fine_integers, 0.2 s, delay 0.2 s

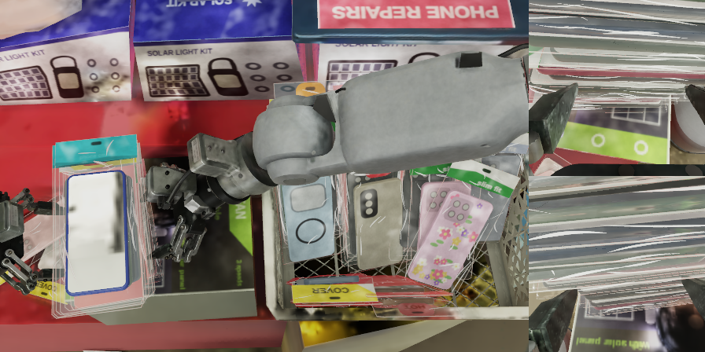R 399 182 356, 1 72 -69, 100 -1 0, 88. L 400 284 357, 1 -75 -66, -100 -1 0, 88. Camera 117 62 1123, 39 -8 -92, -21 -98 0
39914,18185,35610,-17579,-17424,-7491,8820,39957,28358,35743,17301,-17112,7789,8820

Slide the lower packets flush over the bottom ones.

38864,18527,36009,-17423,-17381,-7584,8820,38891,27705,35920,17093,-17083,7856,8820
